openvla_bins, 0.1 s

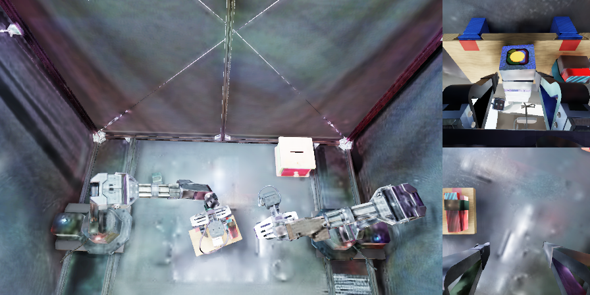R 171 275 1033, -12 17 98, 94 -28 17, 60. L -27 331 1112, 11 83 55, 95 -26 19, 49. Camera 1221, 2 -45 -89

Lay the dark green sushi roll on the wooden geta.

128 128 128 128 128 128 247 125 121 121 128 128 128 204
